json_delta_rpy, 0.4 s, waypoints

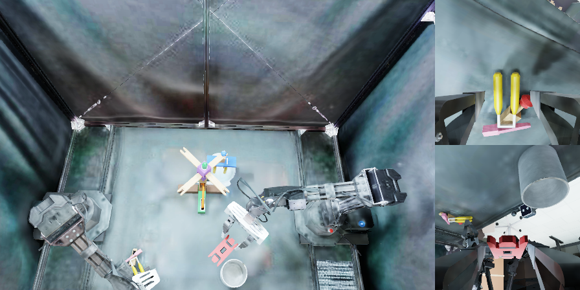R -117 -95 220, -47 44 -76, -70 -71 2, 43. L -220 226 38, 18 11 -98, -49 87 1, 54. Camera -253 -18 1228, 43 -3 -90, 1 -100 3

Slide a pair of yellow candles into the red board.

{"right": {"position": {"x": 0.4, "y": 6.9, "z": 10.7}, "rotation": {"roll": 1.5, "pitch": 0.1, "yaw": -0.5}, "grip": 0.00}, "left": {"position": {"x": -0.2, "y": -0.2, "z": 0.4}, "rotation": {"roll": -0.1, "pitch": 0.0, "yaw": 0.0}, "grip": 0.89}}
